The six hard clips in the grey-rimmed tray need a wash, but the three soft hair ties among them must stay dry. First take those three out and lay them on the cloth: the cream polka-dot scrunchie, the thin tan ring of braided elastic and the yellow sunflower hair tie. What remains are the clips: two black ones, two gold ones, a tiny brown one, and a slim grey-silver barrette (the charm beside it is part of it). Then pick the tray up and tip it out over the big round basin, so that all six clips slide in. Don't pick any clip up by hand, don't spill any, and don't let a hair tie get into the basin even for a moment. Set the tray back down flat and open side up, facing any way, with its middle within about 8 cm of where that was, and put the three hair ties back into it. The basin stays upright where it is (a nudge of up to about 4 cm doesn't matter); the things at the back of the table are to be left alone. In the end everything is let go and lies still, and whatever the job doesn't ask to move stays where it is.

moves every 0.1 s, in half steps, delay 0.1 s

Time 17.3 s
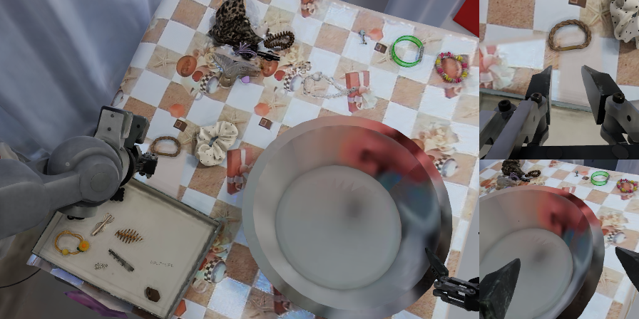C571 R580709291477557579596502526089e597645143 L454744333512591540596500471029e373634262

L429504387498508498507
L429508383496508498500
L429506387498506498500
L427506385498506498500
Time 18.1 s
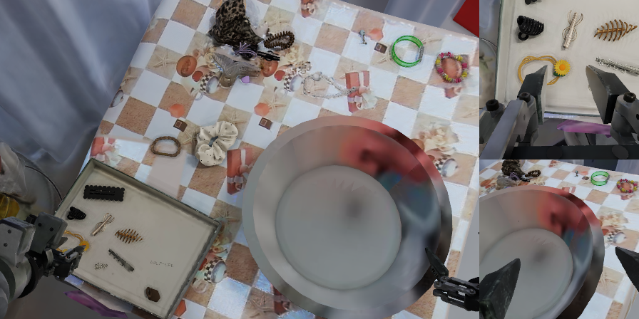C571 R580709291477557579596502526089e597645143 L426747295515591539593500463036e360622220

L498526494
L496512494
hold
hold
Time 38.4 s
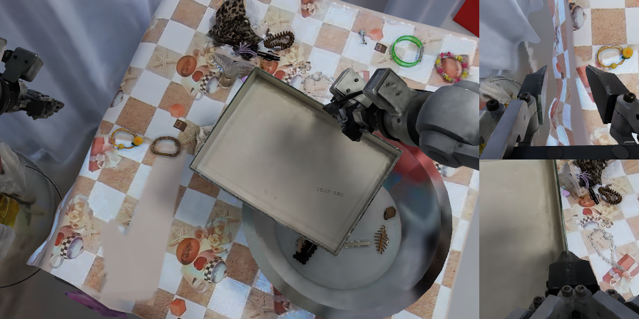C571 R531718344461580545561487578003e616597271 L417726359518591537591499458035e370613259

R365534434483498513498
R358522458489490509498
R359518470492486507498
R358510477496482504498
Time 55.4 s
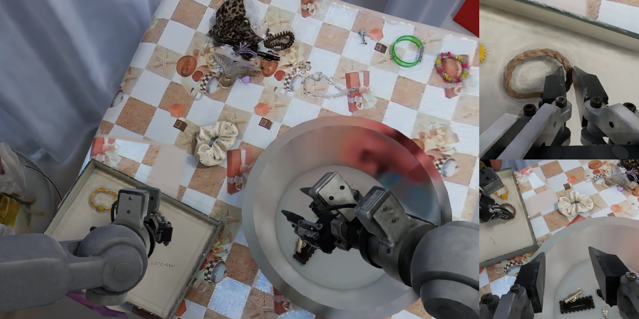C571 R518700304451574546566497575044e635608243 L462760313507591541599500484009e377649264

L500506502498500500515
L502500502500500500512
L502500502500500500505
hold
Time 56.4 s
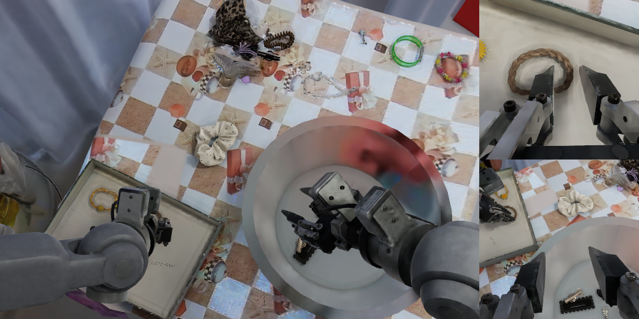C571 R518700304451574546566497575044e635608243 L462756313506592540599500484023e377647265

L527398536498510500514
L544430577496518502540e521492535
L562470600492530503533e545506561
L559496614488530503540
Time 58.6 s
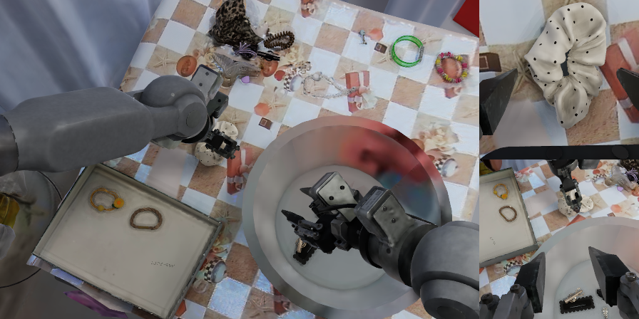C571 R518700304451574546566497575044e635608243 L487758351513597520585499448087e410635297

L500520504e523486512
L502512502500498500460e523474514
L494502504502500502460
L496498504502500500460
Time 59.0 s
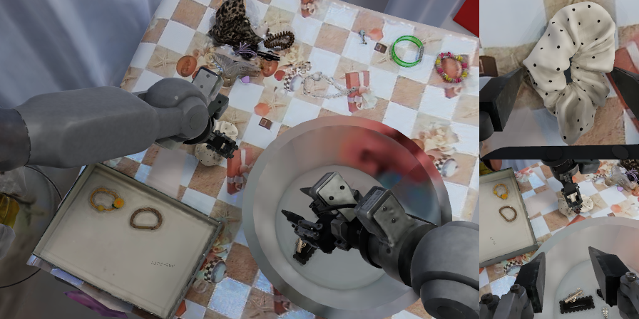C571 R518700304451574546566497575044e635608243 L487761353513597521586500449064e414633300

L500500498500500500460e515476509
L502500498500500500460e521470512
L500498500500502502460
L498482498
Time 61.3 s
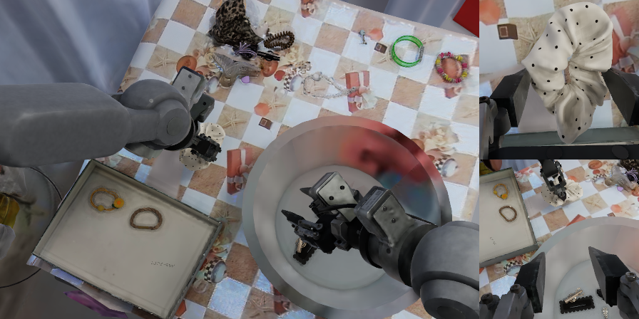C571 R518700304451574546566497575044e635608243 L480745341513597522586500449063e405615295

L454500373
L455498375
L453498375
L453500375
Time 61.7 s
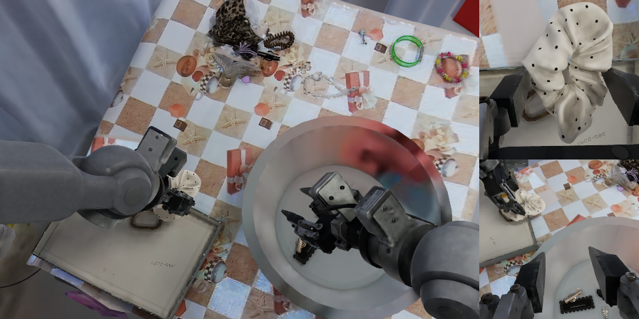C571 R518700304451574546566497575044e635608243 L469745317512597522586500449063e390614285

L453502377e422528420
L460524393e437544431
L471544406
L482550443
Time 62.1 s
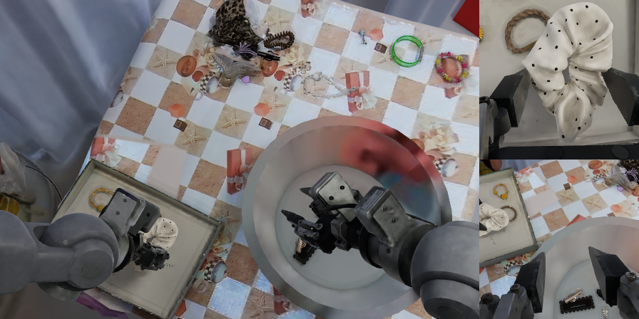C571 R518700304451574546566497575044e635608243 L459748295513597522586500448063e378618273

L490552471
L498540496
L498530498e502524504
L500516502500502500525e498516498
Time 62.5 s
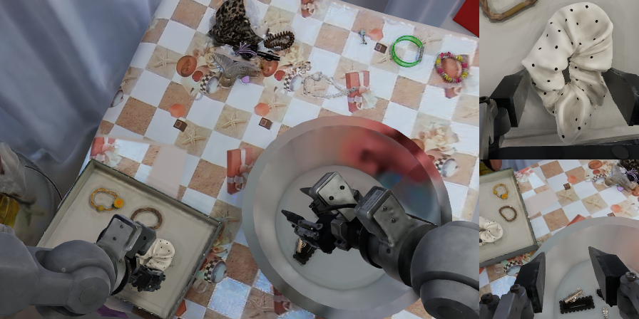C571 R518700304451574546566497575044e635608243 L458758289513597521586500448063e378624272

L498506502500500500525
L500500506502500500522
L500500504500500500508
hold
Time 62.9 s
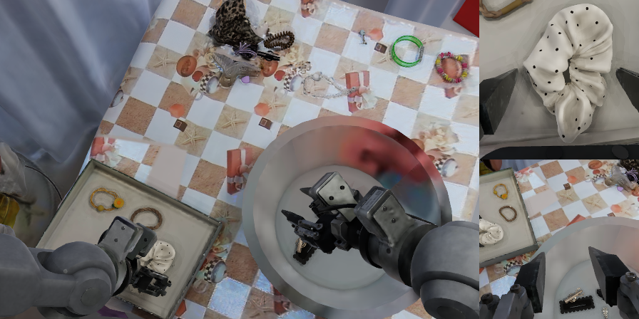C571 R518700304451574546566497575044e635608243 L458758289513597520585500448088e378625272

L500500504
L500500504
L500500504
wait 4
L500470502
L500442500
L500410502
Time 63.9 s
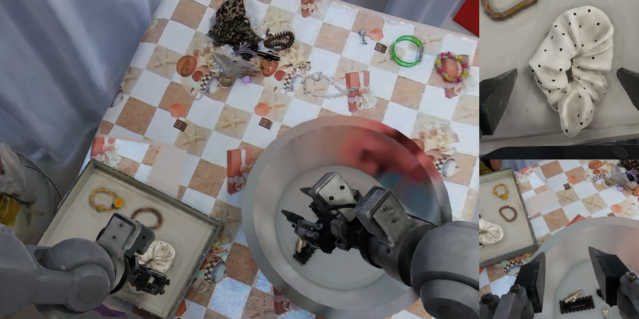C571 R518700304451574546566497575044e635608243 L457755290512597520585500448088e376623269

L496394502
L473394514e444466392
L449404520e441480362
L426426530
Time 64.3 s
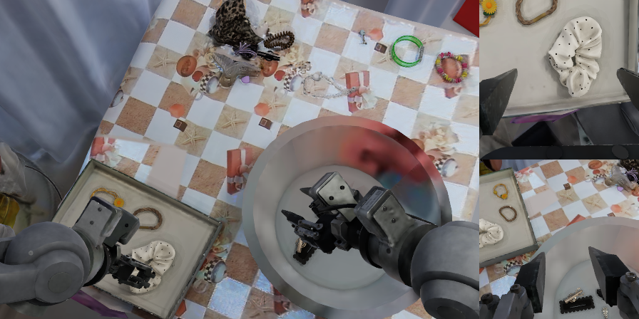C571 R518700304451574546566497575044e635608243 L452735291512597519585500447088e368615254

L414442535
L410458535
L402460535e508404445
L408466531e513408459
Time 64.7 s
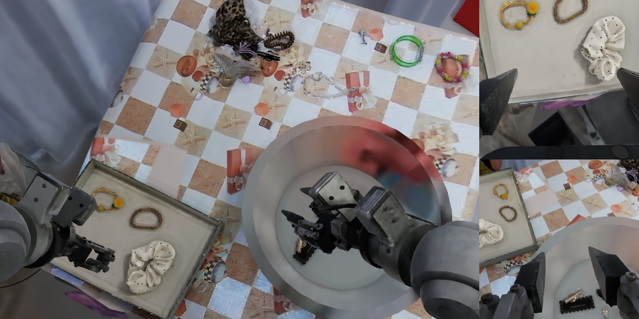C571 R518700304451574546566497575044e635608243 L436724296514597519584498446088e363605234

L424472528504496502500e520414476
L459486513
L486498499
hold
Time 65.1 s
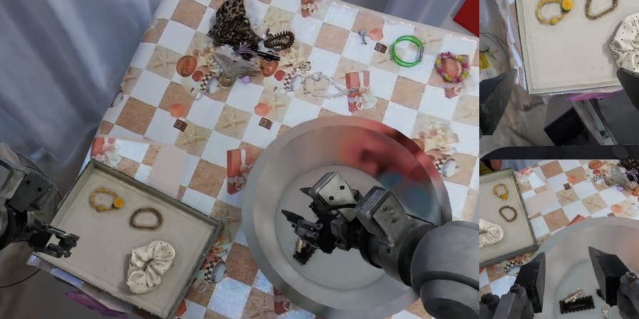C571 R518700304451574546566497575044e635608243 L426721300513597521585500448088e365594230

hold
hold
hold
hold
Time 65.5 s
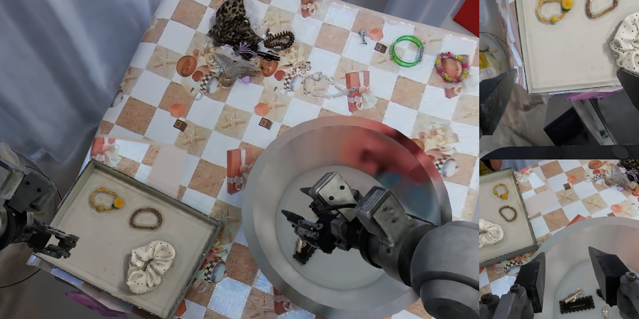C571 R518700304451574546566497575044e635608243 L426721300513597521585500448088e365594230

hold
hold
hold
hold
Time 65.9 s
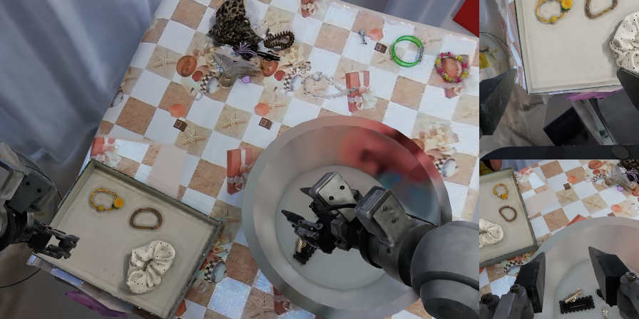C571 R518700304451574546566497575044e635608243 L427721300513597521585500448088e365594230

hold
hold
hold
hold
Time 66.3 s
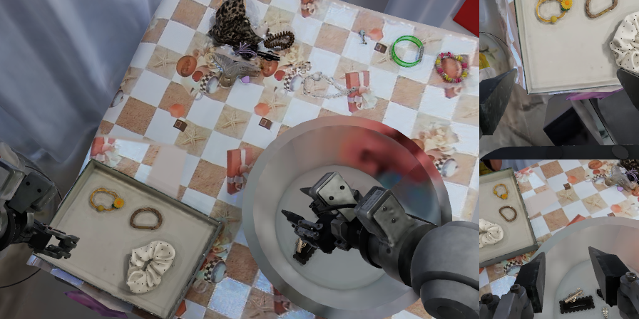C571 R518700304451574546566497575044e635608243 L427721300513597521585500448088e365594230

done
